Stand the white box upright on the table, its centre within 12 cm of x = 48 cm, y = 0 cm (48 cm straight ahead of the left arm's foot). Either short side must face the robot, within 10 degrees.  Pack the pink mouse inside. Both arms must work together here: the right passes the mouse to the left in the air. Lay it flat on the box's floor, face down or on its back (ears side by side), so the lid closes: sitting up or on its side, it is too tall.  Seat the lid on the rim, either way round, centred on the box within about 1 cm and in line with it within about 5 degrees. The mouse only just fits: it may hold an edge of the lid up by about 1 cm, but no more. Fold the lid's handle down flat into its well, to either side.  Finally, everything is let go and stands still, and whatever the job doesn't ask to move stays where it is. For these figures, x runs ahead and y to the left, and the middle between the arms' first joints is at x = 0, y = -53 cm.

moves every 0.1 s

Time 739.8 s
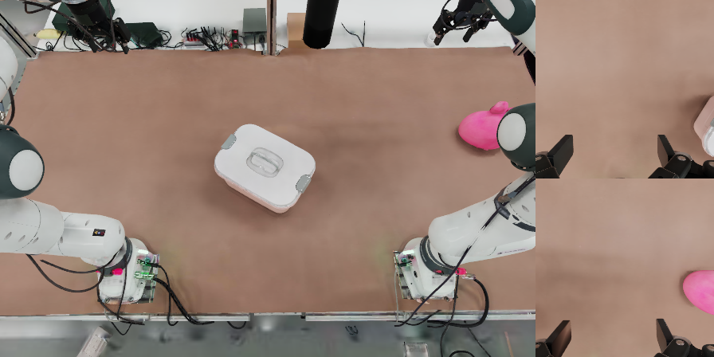C566 R641678442501600493599500514086e639623328 L388672427500600500600500495086e376619310

L513504494500496500500
L526509488500493500500
L531510485500492500500
L538512480501490500494
L541512477501489499494
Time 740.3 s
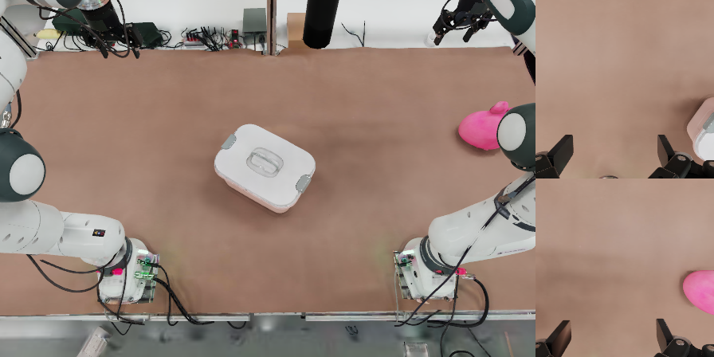C566 R641678442501600493599500514086e639623328 L397676425499600498600501502083e377619309

L543512474502488499494
L533508478502490498500
L534508477502490498500
L535509476502489497500
L541511475501487497500
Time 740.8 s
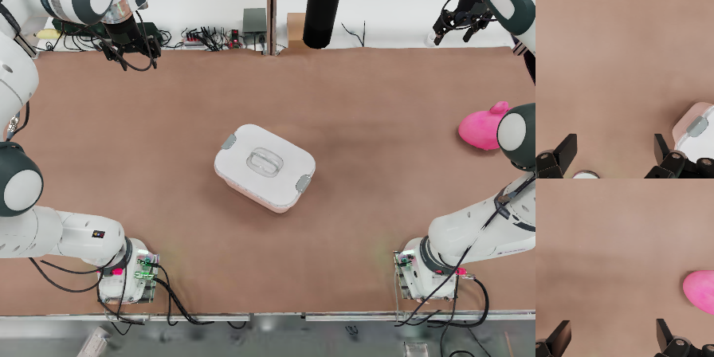C566 R641678442501600493599500514086e639623328 L409680418498600499599502514079e378618305

L533509479501490497500
L535509478501490498493
L536509478501489498493
L541511475501488497494
L533508479502490497500
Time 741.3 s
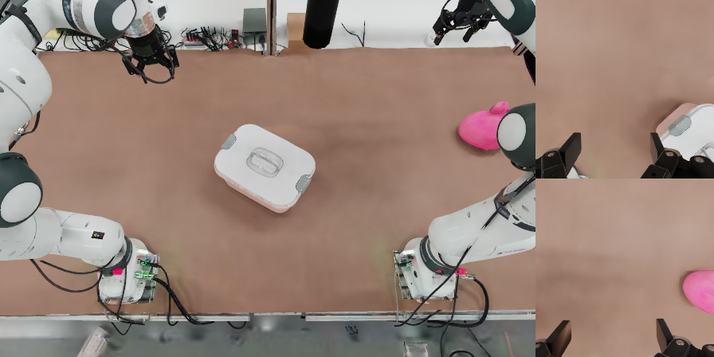C566 R641678442501600493599500514086e639623328 L422685412498600498597503526072e379618303

L534508478502490497500
L535509477501489497500
L540510474501488497500
L532508479501490498500
L534508478501490498493
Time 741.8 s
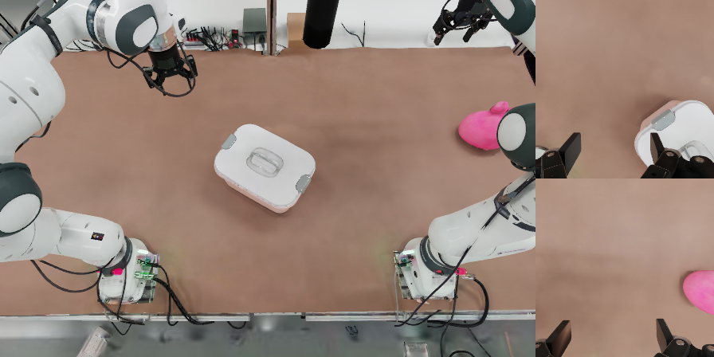C566 R641678442501600493599500514086e639623328 L435689406498600499593502536073e380619301

L535508478501489498493
L540510476501487497493
L532508480501490497500
L533509480501490497500
L535510479500489497500
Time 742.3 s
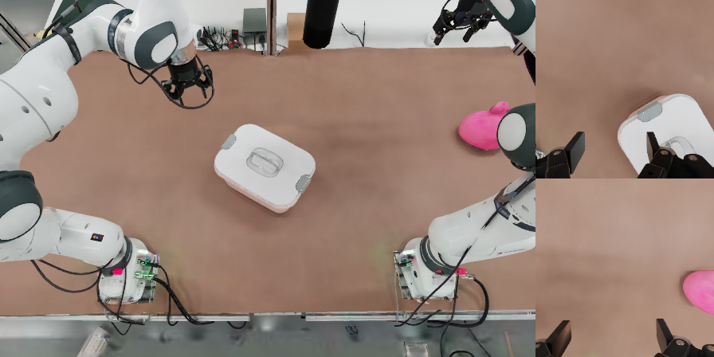C566 R641678442501600493599500514086e639623328 L447693400498600500588502547065e382619300

L541511477500487497500
L533509481500490498500
L536510482500490498493
L538511482499489498493
L543513481499488497494
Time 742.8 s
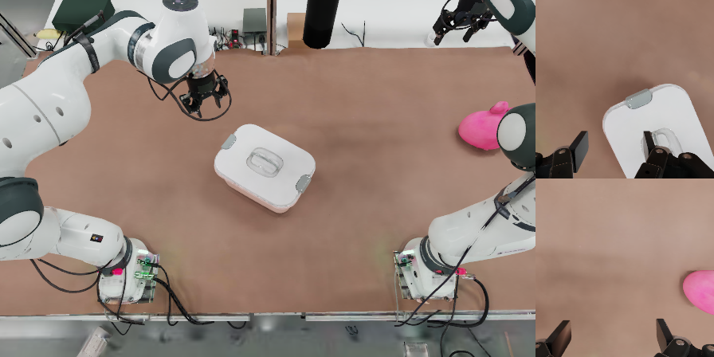C566 R641678442501600493599500514086e639623328 L458696393498600501582501557059e383619300

L535511484499490497500
L537511484499490497500
L539511483499489498500
L544512481499488498500
L537509484499491498500
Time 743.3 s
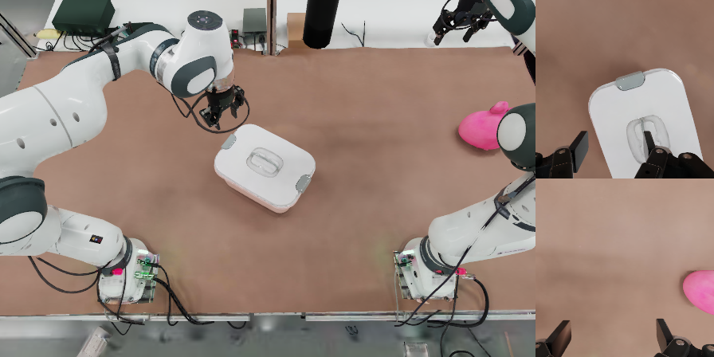C566 R641678442501600493599500514086e639623328 L471701386499600501574501567059e386619302

L538508485499490498493
L539507486499489498493
L544508485499488499493
L536506489500491499500
L537507490500491500500
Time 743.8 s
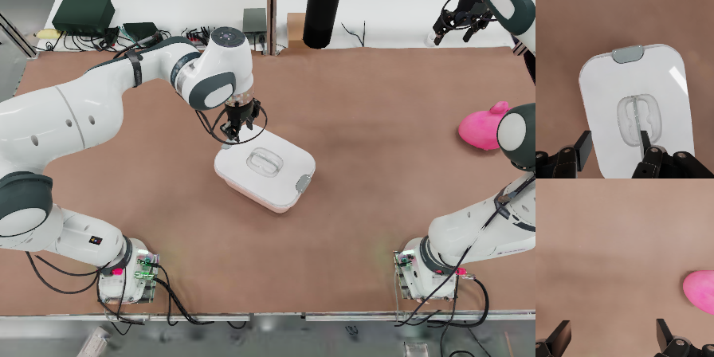C566 R641678442501600493599500514086e639623328 L484706378500600499566501575052e388620306

L534506493501491500500
L533506494501491500500
L532505494501493500500
L526504496501494500500
L522502498501495501495
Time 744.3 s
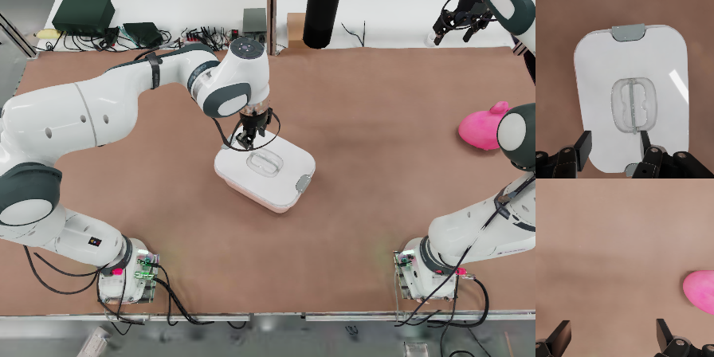C566 R641678442501600493599500514086e639623328 L493709374501600498559501581052e391621311

L519501500502495501495
L517500501502496500495
L516500500502497500500
L515500500501497500500
L514500500501497501500
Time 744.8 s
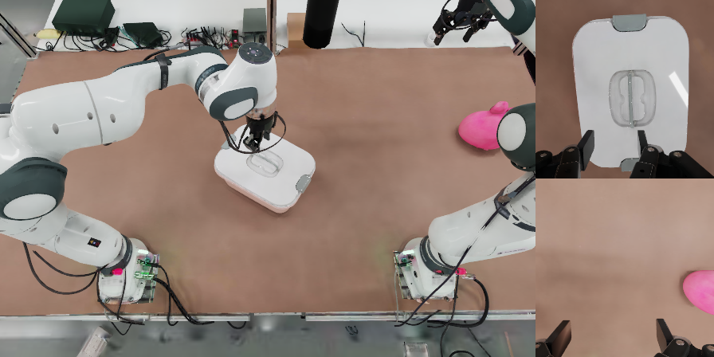C566 R641678442501600493599500514086e639623328 L497710372501600498556501583047e393621314

L515500501502497501500
L513499502502497500500
L510498502
L508497503
L506497504
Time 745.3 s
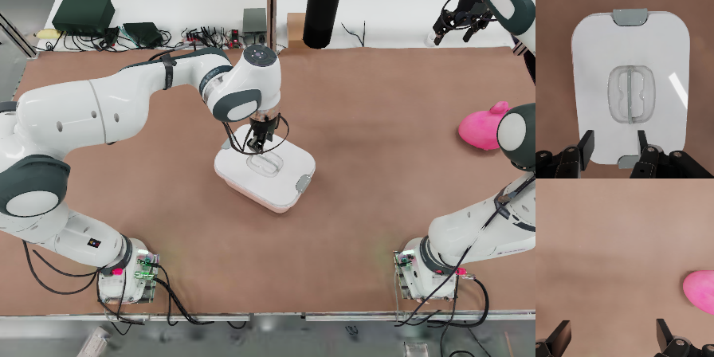C566 R641678442501600493599500514086e639623328 L499711372501600498554501584047e394622315

L506497504
L506497504
L505497503
L504498502
L502500501
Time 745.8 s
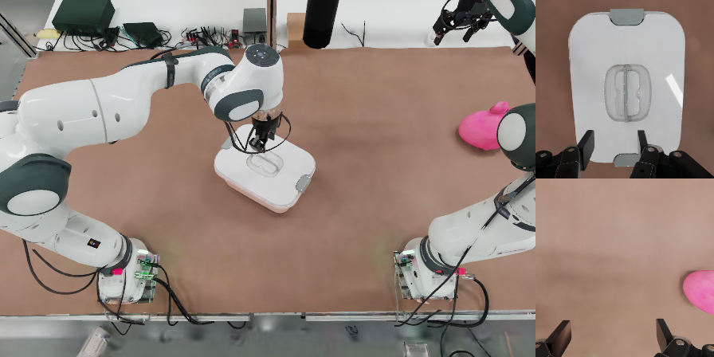C566 R641678442501600493599500514086e639623328 L501710372501600500553499585047e394622316

hold
hold
L498500500
L498499500
L498499500
L498499500
L498499500
L498499500
L498499499
L498499499
L498499499
L498499499
L498499499
L498499499
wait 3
L497514503
L496529506
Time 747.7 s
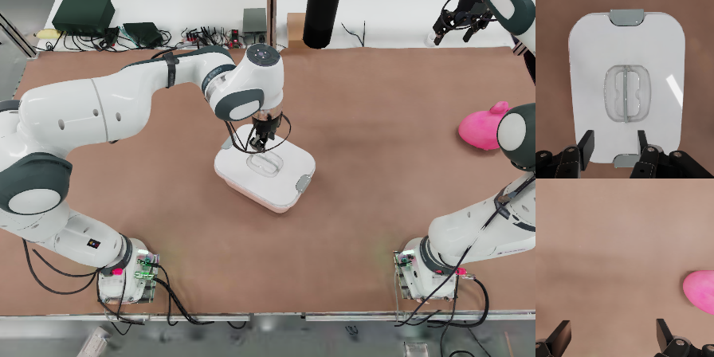C566 R641678442501600493599500514086e639623328 L500710373500600500553500585047e395622317

L496532506
L497542508
L498549509500500499500
L499552510
L500554508
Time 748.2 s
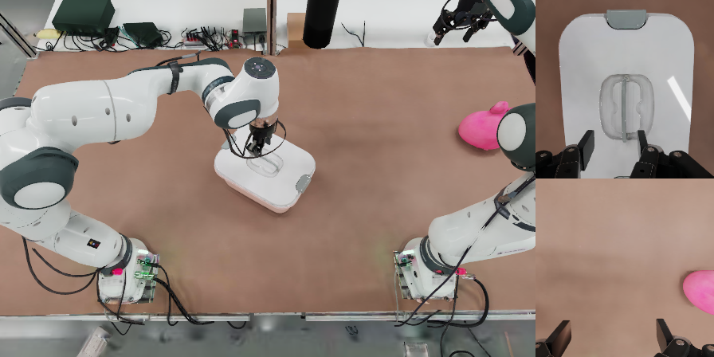C566 R641678442501600493599500514086e639623328 L497723376500600500553500585047e395623319

L502550506
L503544503
L504537502
L504528501
L505524501
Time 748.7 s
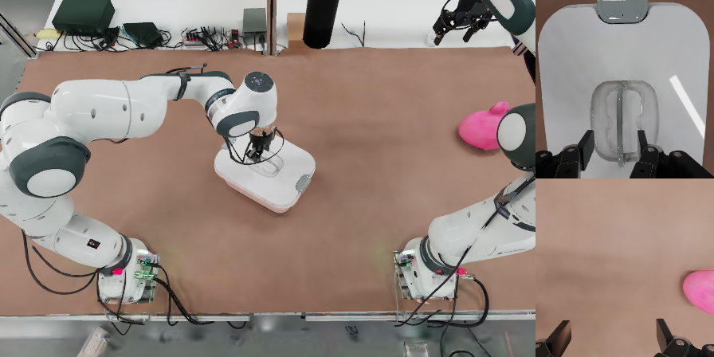C566 R641678442501600493599500514086e639623328 L497736377499600499553501585047e397625325

L505521500
L505519500
L504519500
L504519500
L504519500
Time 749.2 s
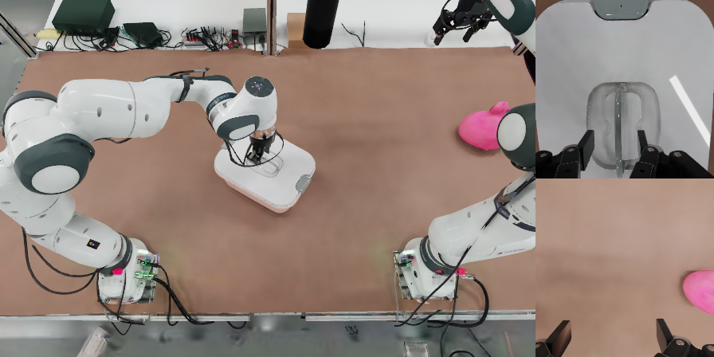C566 R641678442501600493599500514086e639623328 L497740377499600500553501585047e398626326

L504518499
L505515499
L505513499
L505510500
L504509500
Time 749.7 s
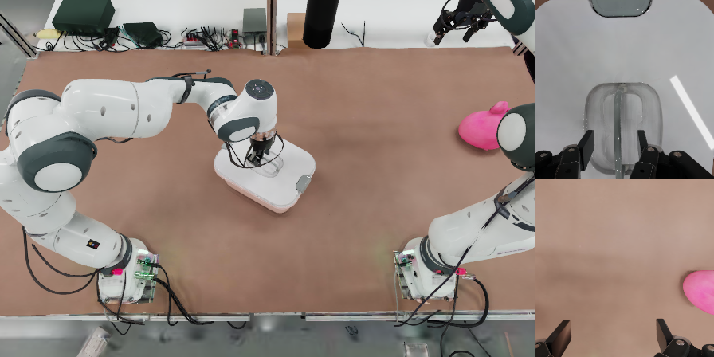C566 R641678442501600493599500514086e639623328 L497742377499600499553501585047e399626327

L504508500
L504508500
L504508499
L502506499
L501504499
